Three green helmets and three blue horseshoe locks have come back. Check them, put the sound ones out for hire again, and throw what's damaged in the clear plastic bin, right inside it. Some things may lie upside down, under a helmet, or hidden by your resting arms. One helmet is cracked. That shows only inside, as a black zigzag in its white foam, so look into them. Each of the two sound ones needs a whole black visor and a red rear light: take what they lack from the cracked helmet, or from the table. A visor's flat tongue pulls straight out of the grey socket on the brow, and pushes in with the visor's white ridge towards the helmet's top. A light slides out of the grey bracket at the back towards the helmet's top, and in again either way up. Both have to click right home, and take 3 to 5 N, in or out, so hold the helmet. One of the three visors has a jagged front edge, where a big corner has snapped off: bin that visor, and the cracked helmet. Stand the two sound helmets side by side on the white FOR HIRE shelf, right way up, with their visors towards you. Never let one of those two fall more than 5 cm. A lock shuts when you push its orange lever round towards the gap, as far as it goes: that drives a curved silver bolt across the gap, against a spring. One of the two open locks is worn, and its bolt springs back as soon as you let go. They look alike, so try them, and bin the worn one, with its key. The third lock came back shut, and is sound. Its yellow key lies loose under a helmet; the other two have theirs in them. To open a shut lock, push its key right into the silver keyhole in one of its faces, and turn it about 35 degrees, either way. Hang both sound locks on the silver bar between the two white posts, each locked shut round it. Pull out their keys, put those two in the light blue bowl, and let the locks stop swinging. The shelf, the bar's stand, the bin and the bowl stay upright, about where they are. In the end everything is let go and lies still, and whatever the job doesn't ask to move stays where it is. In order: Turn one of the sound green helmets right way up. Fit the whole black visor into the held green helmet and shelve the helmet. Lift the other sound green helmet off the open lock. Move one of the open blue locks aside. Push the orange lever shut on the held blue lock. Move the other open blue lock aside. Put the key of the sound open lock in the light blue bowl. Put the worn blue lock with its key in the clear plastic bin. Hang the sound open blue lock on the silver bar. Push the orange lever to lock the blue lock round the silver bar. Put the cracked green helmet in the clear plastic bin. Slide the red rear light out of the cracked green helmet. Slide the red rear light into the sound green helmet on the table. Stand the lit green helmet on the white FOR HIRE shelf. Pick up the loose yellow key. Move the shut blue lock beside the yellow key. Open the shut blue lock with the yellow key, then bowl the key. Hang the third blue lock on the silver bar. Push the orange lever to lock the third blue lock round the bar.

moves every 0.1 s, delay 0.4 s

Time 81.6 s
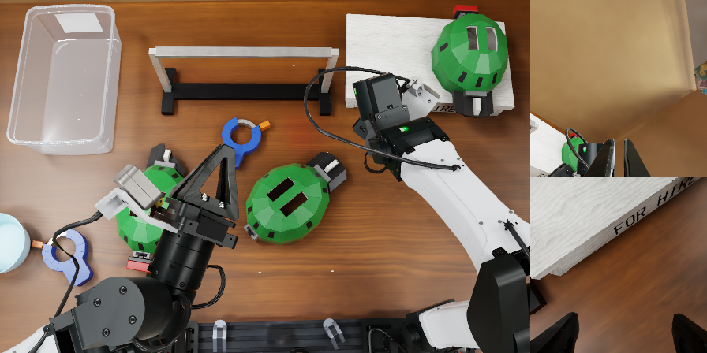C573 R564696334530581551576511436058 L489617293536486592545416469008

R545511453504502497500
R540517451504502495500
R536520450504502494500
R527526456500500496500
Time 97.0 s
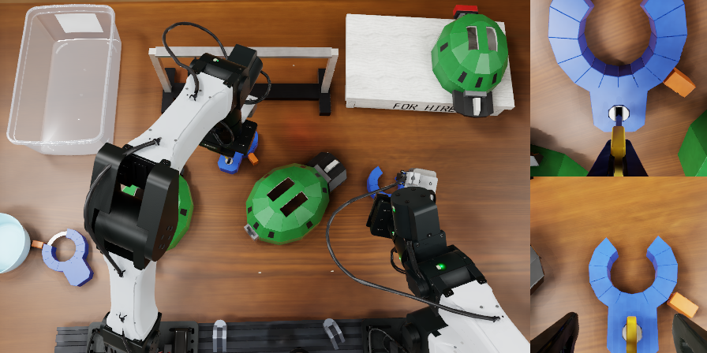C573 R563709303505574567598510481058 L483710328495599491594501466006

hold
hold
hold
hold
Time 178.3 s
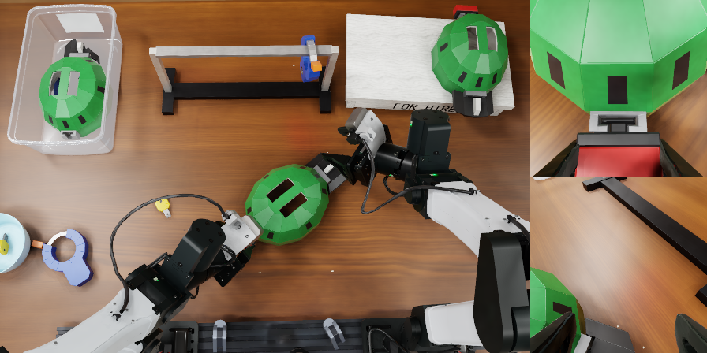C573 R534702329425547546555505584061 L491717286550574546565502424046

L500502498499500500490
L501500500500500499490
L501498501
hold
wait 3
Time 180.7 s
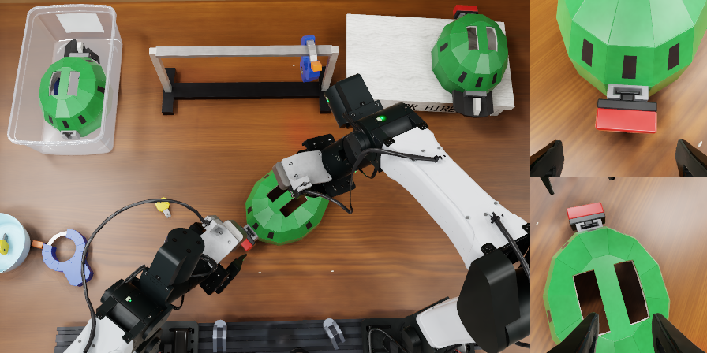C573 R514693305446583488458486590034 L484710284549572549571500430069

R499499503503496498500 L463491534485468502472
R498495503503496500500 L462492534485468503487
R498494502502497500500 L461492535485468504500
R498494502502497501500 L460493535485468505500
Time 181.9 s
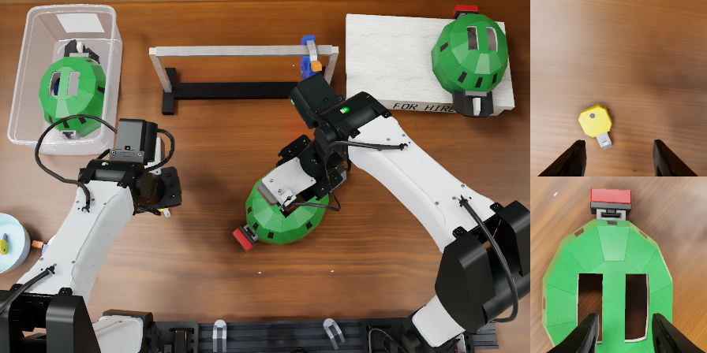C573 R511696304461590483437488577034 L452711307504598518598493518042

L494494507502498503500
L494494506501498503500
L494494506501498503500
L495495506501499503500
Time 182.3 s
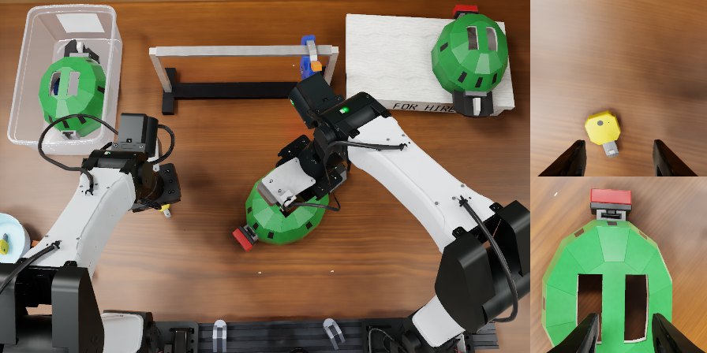C573 R511696304461590483437487577034 L451713308503599513597495522042

L496498503
L498499501
hold
hold
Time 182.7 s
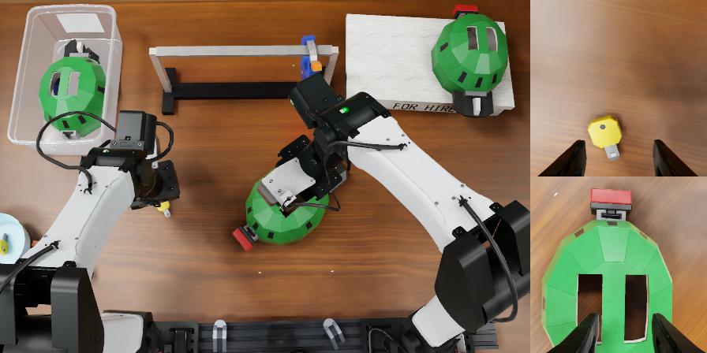C573 R511696304461590483437488577034 L450712309501599515597495523042

hold
hold
hold
R500503500499501499500 L500498500501497499500
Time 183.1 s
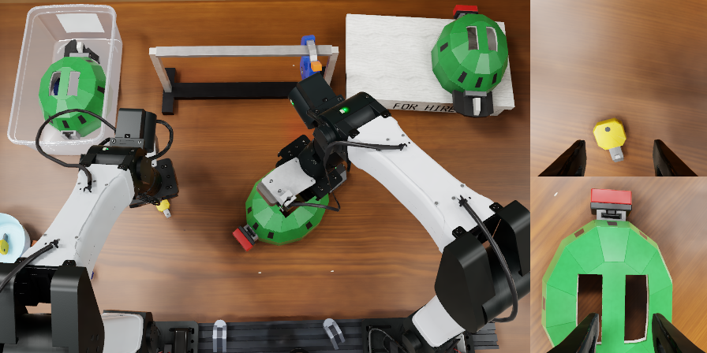C573 R511696304461590483437488577034 L449712310499599515597497524042

R499506499 L499496500502493498500
R499514498496501497500 L497491500503486496500
R500521496494501496500 L496487500504480494500
R501526496492502495500 L497490500503479494500
R502526497492502494500 L499495500502482494500
R503521497494502495500 L502502499499488496500
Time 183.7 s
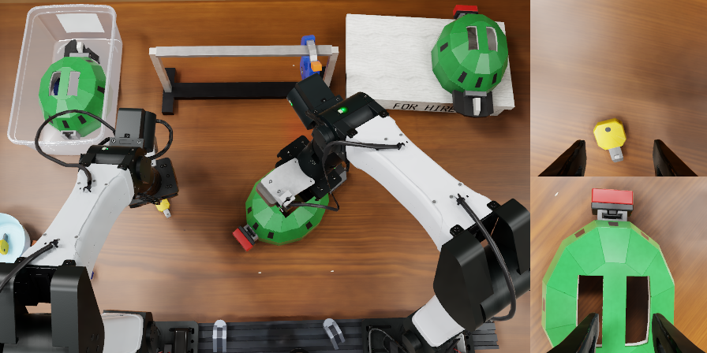C573 R511697304462590482437489577034 L449712310499599514596497528042

R502516498495502496500 L503506499498493497500
R501508499498502498500 L503506499498497497500
R501504500 L504504498499499497500
R501502500 L504501499
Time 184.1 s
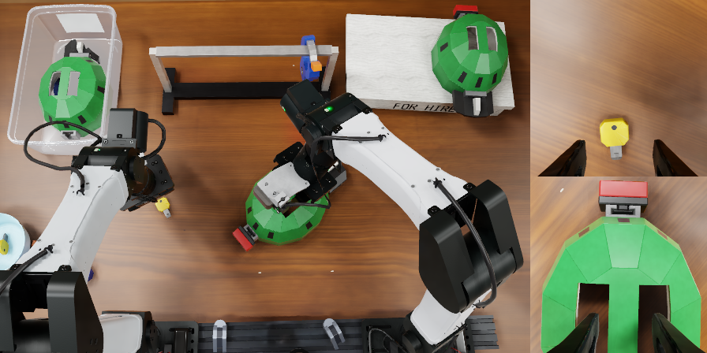C573 R511705303466591474436498577034 L447710309499599515589494545042

L503500498
L503500498
L503500498
L503500499
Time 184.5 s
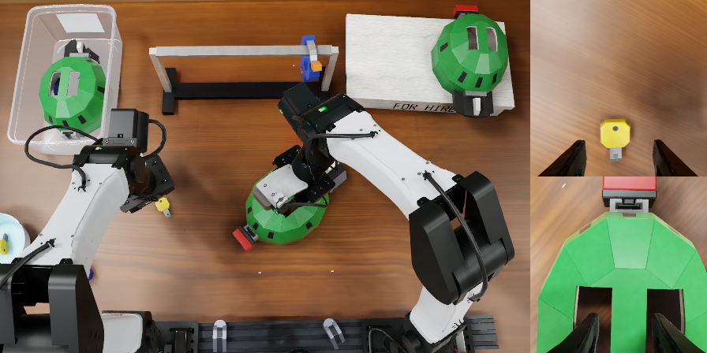C573 R511707302468590472436501577034 L446712309499599513587494549042

L502500498
R501502499 L501500498
R501501498 L501500499
R501501498 L500500499
R501501498 L500501499
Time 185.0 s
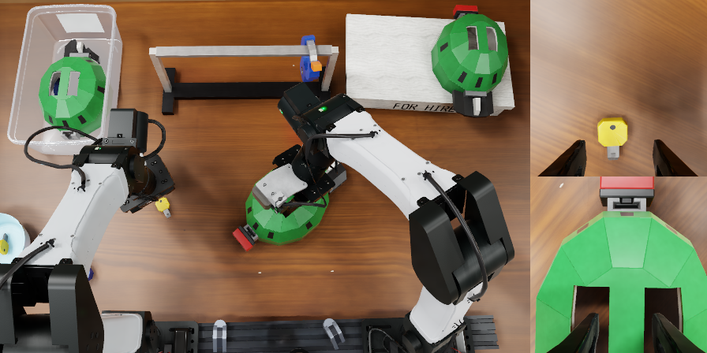C573 R511707303468591472437502578034 L447712309501599513587493549042

R501501498
R501501498
hold
hold
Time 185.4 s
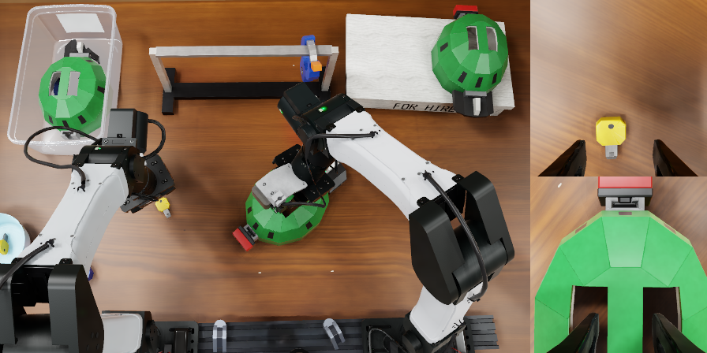C573 R511707303468591472437502578034 L447712309501599513587492549042

hold
hold
hold
hold
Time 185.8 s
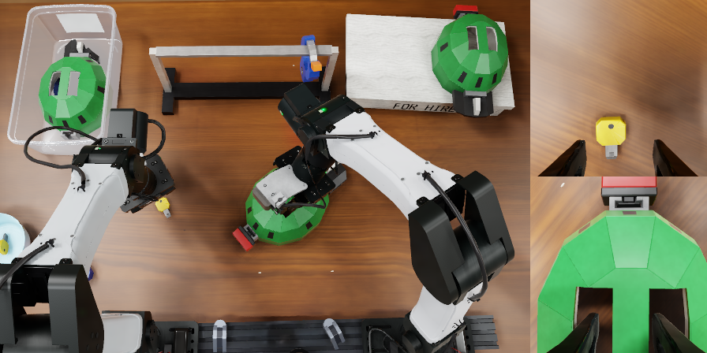C573 R512708302468591472437502578034 L447712309501599513587492549042

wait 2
R500499500500500500466 L500501500499500500500
R500499501500500501466 L501504500497499500500
R500499500500500500484 L502510499495499499500
R500499500500500500483 L502516497492499499500
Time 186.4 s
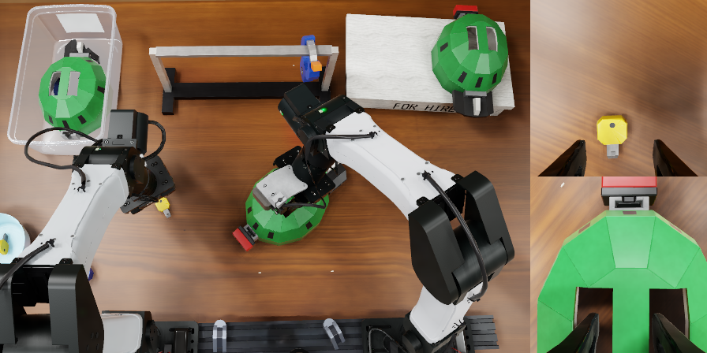C573 R512708302468591472437503578034 L447712308501599512587493549042

R500499500500500500483 L503521496490500499500
L503522496489500499500
L503521496490500499500
L503519497491500499500
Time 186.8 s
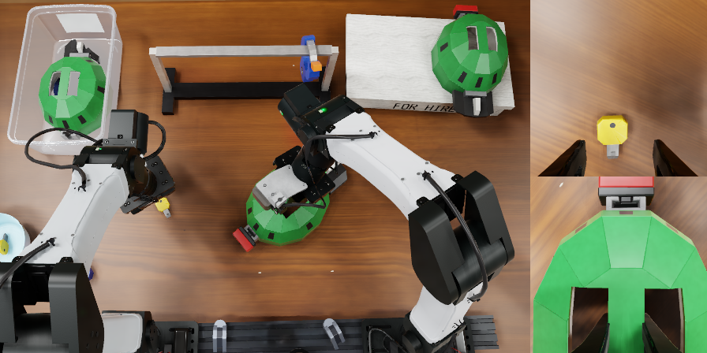C573 R511708302468591472437502578018 L447713308501599511586493550042

R500494501501500501490 L503514500494500499500
R499490501503500502490 L503511501495501499500
R504480505506504504490 L503507503
R510470507508508506490 L502504505
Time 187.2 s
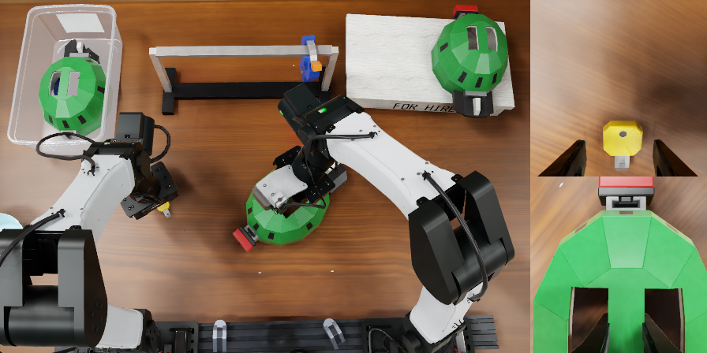C573 R511708302468591472437502578018 L447720305502600500586499551042

R525466512508518507490 L502502506
R539467519507528507490 L502502506
R549472524503536507490 L502502506
R551474526501540507490 L502502506
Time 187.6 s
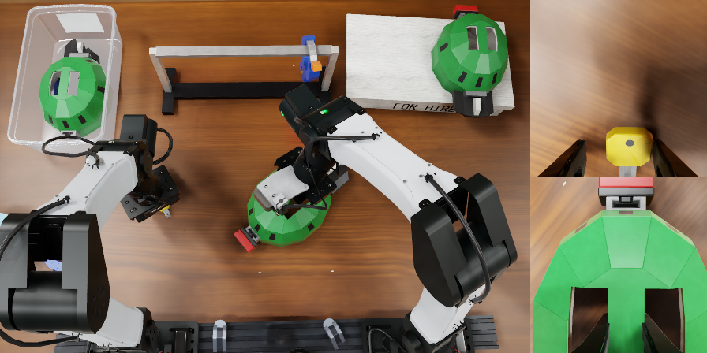C573 R512707302468591473438501578018 L448723304502600495586501551042

R549474530501541507490 L502501505
R547472533501541508490 L502500504
R543471538501542508490 L501500502
R541471541501542509490
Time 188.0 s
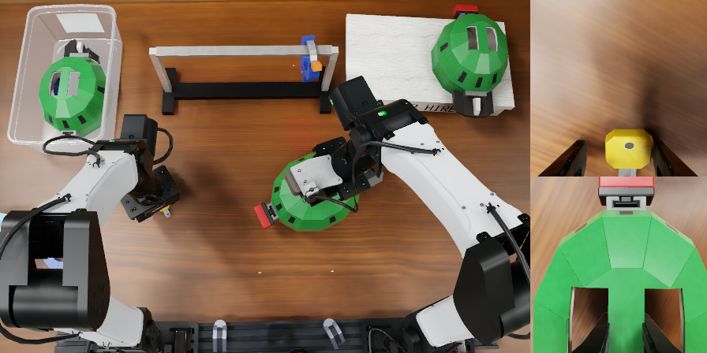C573 R527699307460591490463494593018 L448723304502600494586501551042

R537468549503542509490
R536463557505543508490
R534464562505543507490
R534471563502544507490
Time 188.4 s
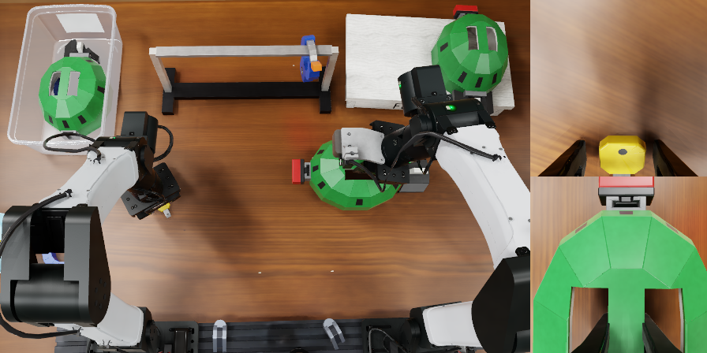C573 R546695316458591508507494600018 L448723305502600494586501551042

R531477565501545507490
R530479568501546507490
R526479571502547506490
R524481572503548506490
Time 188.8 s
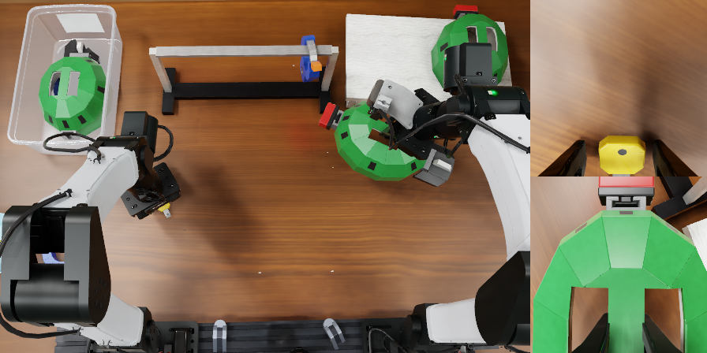C573 R556687329461588527544492589018 L448723305502600494586501551042

R519484574503548506490
R515487575504548506490
R507491571504545505490
R504495564503542504490
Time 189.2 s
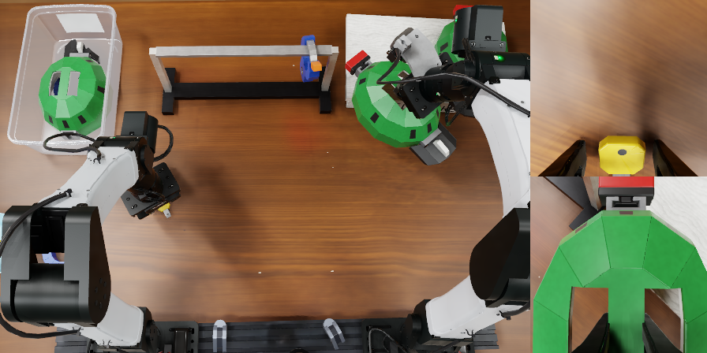C573 R566685351475588541581496558018 L448723305502600494586501551042

R505501547502533503490
R506504535503524501490
R508506521502516500490
R507506516502510499490
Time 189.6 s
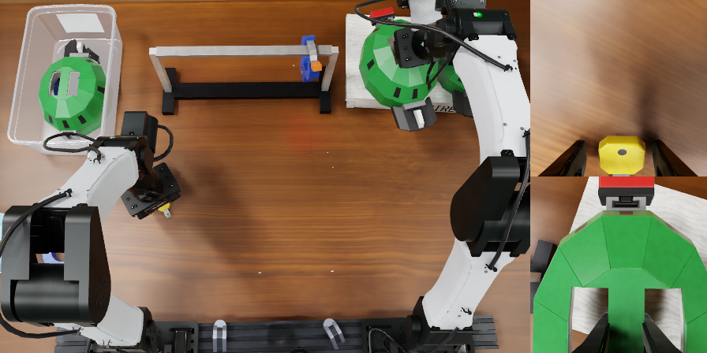C573 R569686372492588547598499518018 L448723305502600494586501551042

R505502512502506499490
R503498511503503499490
R503498511503502499490
R502498511503502499490
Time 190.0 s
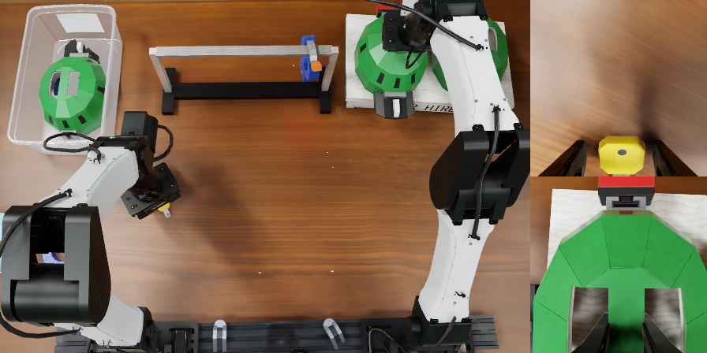C573 R569693380501590544600501496018 L448723305502600494586501551042

R502497511503502499490
R502497511504502499490
R502497511504502499490
R502498510504502499490
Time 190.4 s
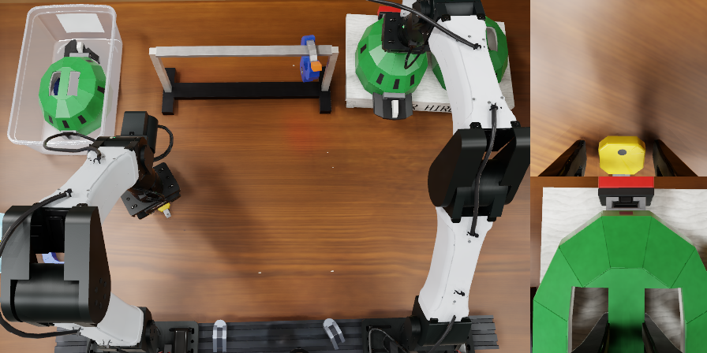C573 R569694380502590543600501494018 L448723305502600494586501551042

R502498510503502499490
R502498507502502499490
R501498504
R501498502
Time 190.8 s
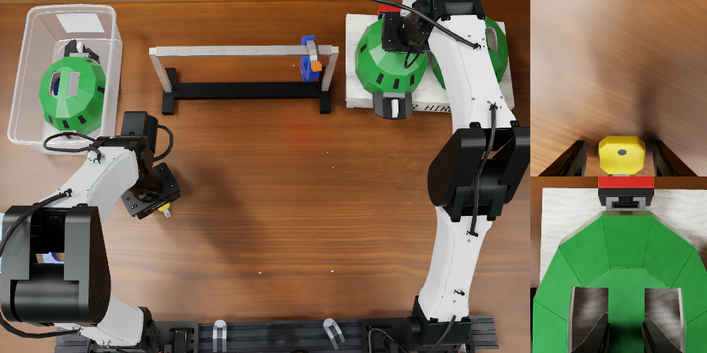C573 R569694381502590543600501494018 L448723305502600494586501551042

R500498501
hold
R500498500
hold
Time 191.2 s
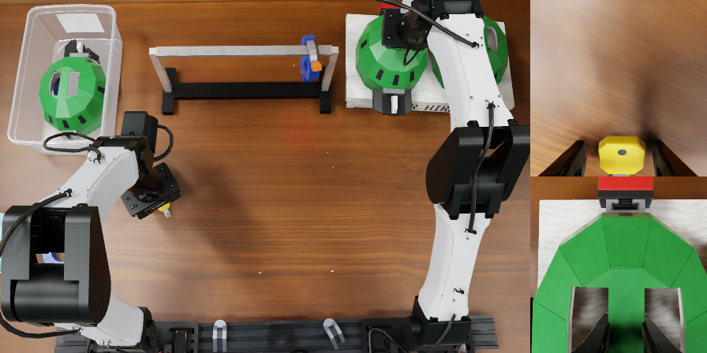C573 R570694383503589545600500492018 L448723305502600494586501551042

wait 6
R500498500501499500516 L500500500500500500460
R500498500500499500516 L500500500500499500460
R500499499500499500513 L500500500500499500476
R500502496 L500500500500500500475
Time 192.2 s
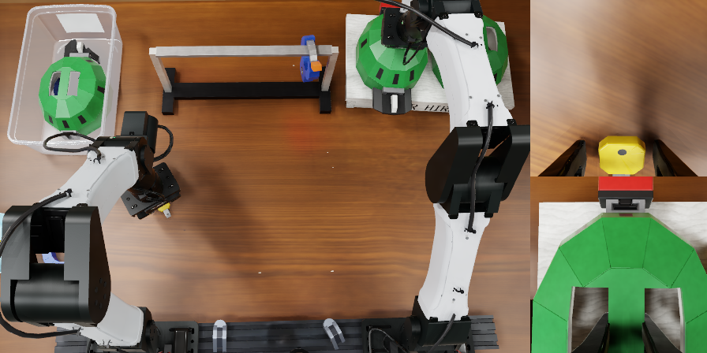C573 R570694383504589545600500492018 L448723305502600494586501551042

R500506495 L500500500500500500475
R500506495
R500506495
R500506495
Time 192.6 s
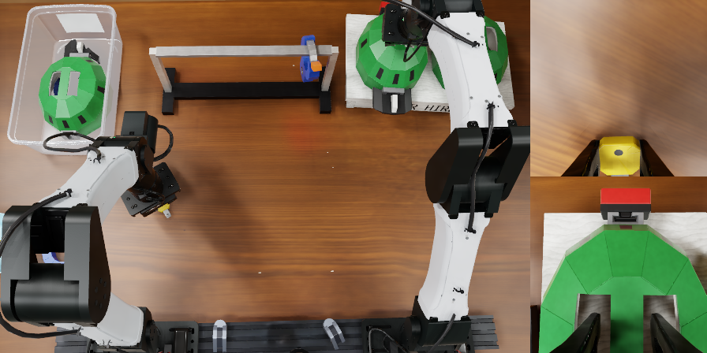C573 R570692385504588547600500492032 L448723305503600494586501551025

R500504496
R500501497
R500496499
R500492499502500500500
R500482501504500500500 L500495501502500500490
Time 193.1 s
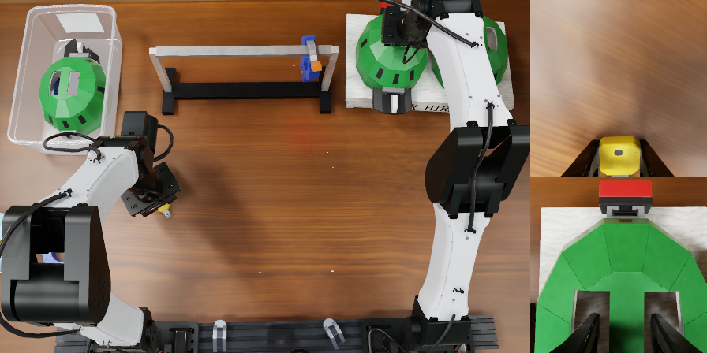C573 R570693384504589546600500492032 L448723305503600494586501551025

R500472501507500501500 L500491502504500500490
R500461501509500501500 L503482505506496500490
R500454500511500501500 L506474507509492500490
R500459501510500501500 L513475512509481500490
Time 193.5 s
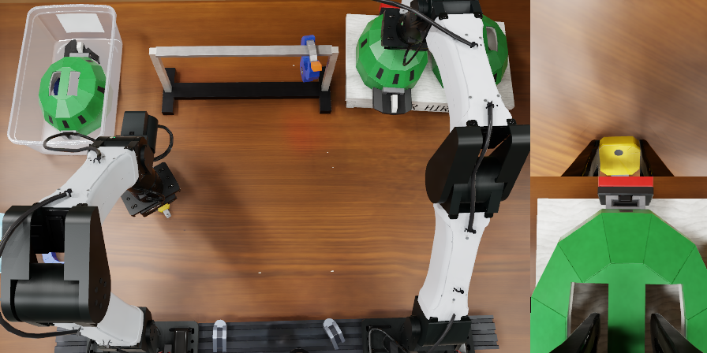C573 R570695383504590544600500492032 L448723305503600494586501551025

R500468501507500501500 L521479513507471499490
R500481501505500500500 L526487513504462498490
R500488502503500500500 L527489512502456498490
R500488502503500500500 L527492512501453498490
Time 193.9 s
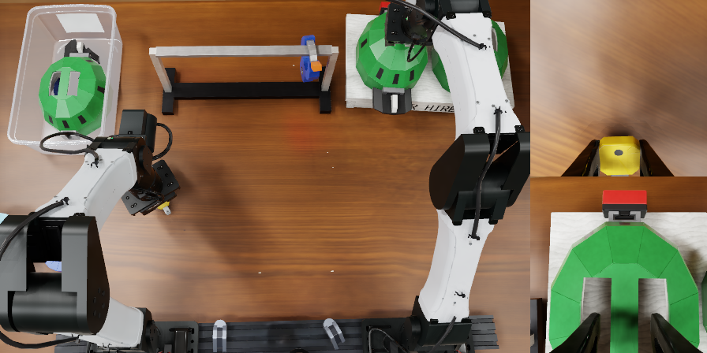C573 R570688382504587549600500492032 L448721306503600498585499553025

R500488502504500501500 L526495511500451498490
R500488502504500500500 L525499509498451498490
R500488502503500500500 L524499510498451498490
R500489502 L519503508498457500490
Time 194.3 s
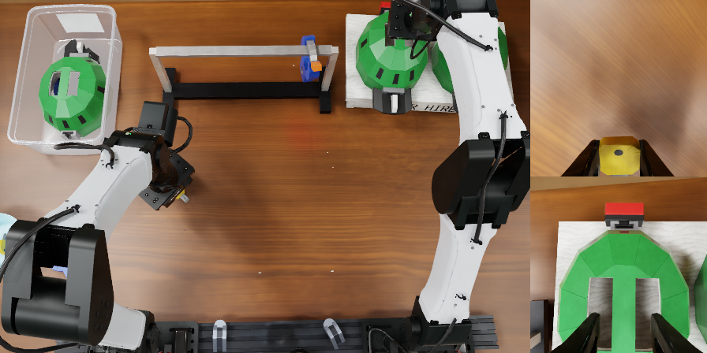C573 R570683382504586552600500492032 L458716311504600504563494578025

R500492502 L515507505497463501490
R500492502 L507514500495474503490
R500493502 L502518498494484504490
R500493502 L499516498496491504490
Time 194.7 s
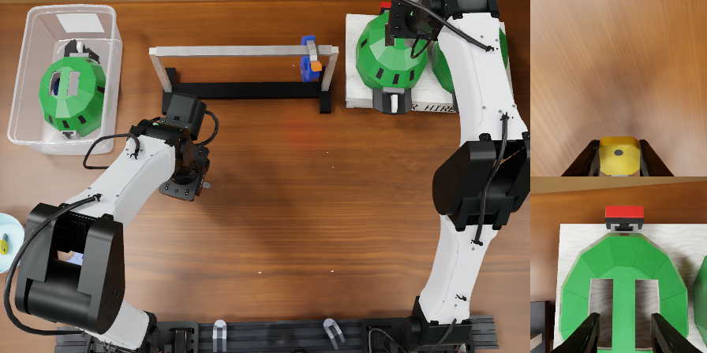C573 R570682382504585553600501492032 L467716314506600505523494597025

R500495501 L499512499497495503490
L499505500499497502490
L499502500
hold
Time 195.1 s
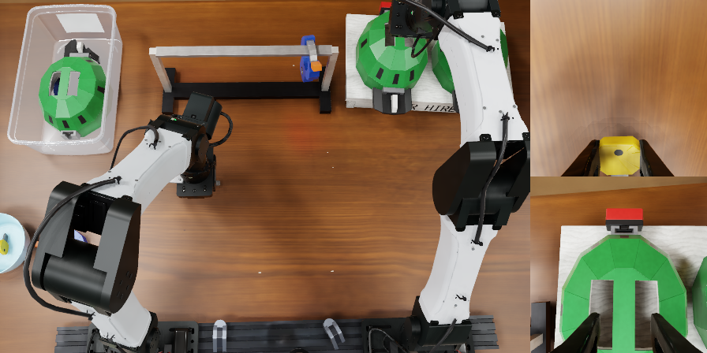C573 R570681382504584553600501492032 L470721314504600499498501600025

hold
L500499501501500502518
L500499501501500502518
L500500502501500502515
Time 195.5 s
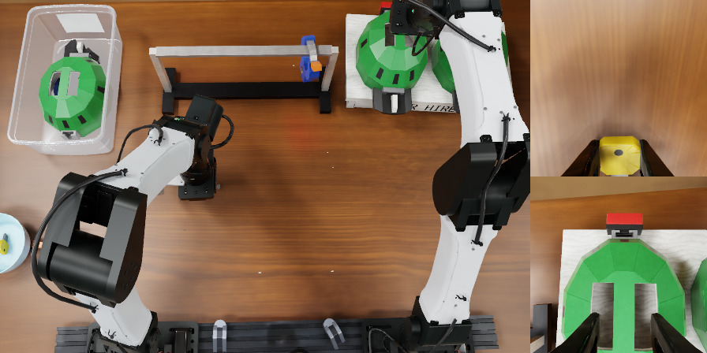C573 R570680383504584554600501492032 L470723313503600497496503600025

hold
hold
hold
L500497500501500500500
L500493500
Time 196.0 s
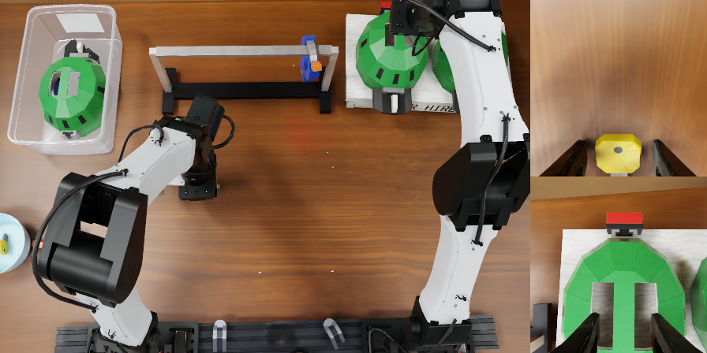C573 R570680383504584554600501492032 L470723313501600497496503600041

L501482500504500498500
L501472503508500497500
L496463498510503497500
L490459492510505497500
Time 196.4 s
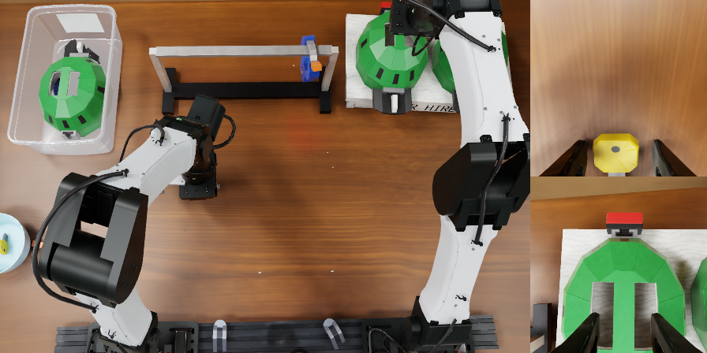C573 R570680383504584554600501492032 L470723313501600498495502600041

L473471477507512500500
L458484463504520503500
L444494454501526507500
L440497452501531508500
L440499451501534509500
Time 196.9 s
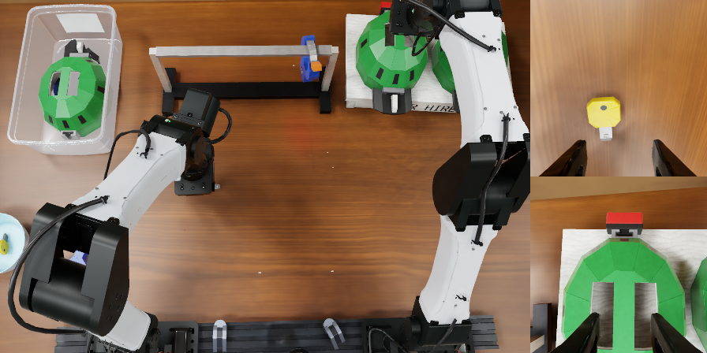C573 R570680383504584554600501492032 L469712314504599509498491600041

L441500450500536510500
L445500451499537510517
L447501453498537510517
L451502455498537509508
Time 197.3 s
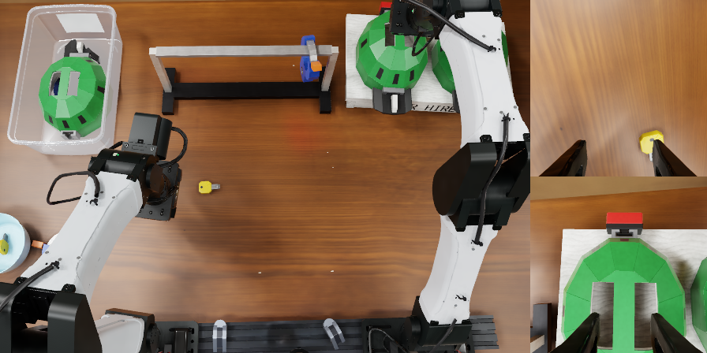C573 R570680383504584554600501492032 L452708302502599512517488598041

L455503456497537509500
L459503457496537508500
L462503459495537507500
L469507465497534508500
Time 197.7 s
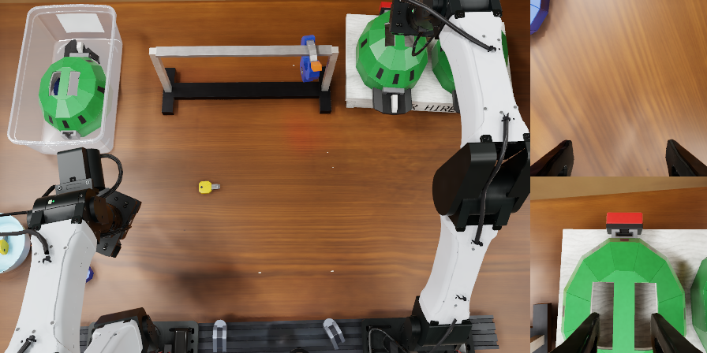C573 R570680383504584554600501492032 L432706289495599514543489590058

L476509472499531510500
L486514484504524512500
L492516495508517514500
L500516498507512510500
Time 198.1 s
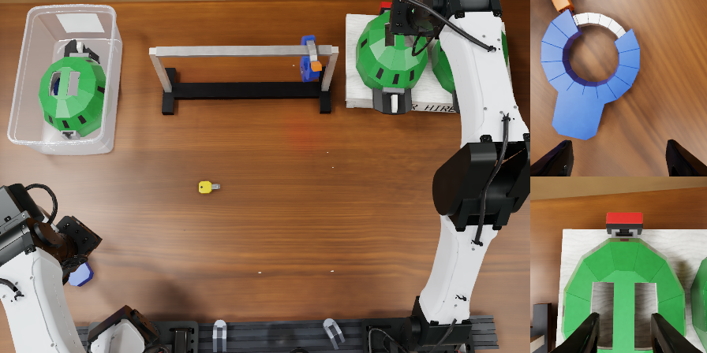C573 R570680383504584554600501492032 L416705278489599512561497579058

L504514499506507506500
L505511499504504502500
L506508498502503500500
L506506498502502499500
